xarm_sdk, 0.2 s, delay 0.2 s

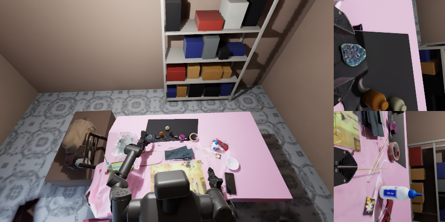R 317 -367 61, 94 3 -33, 1 -100 -6, 2. L 645 190 71, 72 -19 -67, -25 -97 0, 78. Camera -64 6 1385, 62 -1 -78, -3 -100 -2
right.set_servo_cartesian([317.3, -367.5, 60.6, -170.1, -70.6, -9.0])
right.set_gripper_position(14)
left.set_servo_cartesian([645.2, 189.6, 71.0, 179.6, -48.2, -14.2])
left.set_gripper_position(613)

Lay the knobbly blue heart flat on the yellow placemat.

right.set_servo_cartesian([316.7, -369.3, 19.8, -180.0, -74.9, 0.7])
right.set_gripper_position(168)
left.set_servo_cartesian([645.3, 190.6, 69.7, 179.7, -47.9, -14.2])
left.set_gripper_position(620)
